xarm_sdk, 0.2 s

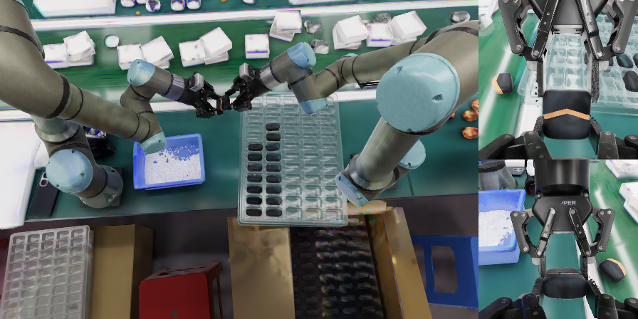R 250 17 126, 0 72 -69, 100 -2 -2, 51. L 250 53 93, 0 -70 -71, -100 0 0, 52. Camera -270 -2 1022, 32 0 -95, -6 -100 -1
right.set_servo_cartesian([249.9, 17.0, 125.6, -178.7, -46.2, 88.0])
right.set_gripper_position(492)
left.set_servo_cartesian([249.8, 52.6, 93.1, -179.9, -44.8, -90.2])
left.set_gripper_position(509)

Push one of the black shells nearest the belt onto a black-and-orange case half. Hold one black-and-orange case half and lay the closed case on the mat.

right.set_servo_cartesian([250.0, 19.8, 123.6, -178.7, -46.3, 87.9])
right.set_gripper_position(102)
left.set_servo_cartesian([249.7, 52.6, 93.0, -180.0, -44.9, -90.0])
left.set_gripper_position(121)
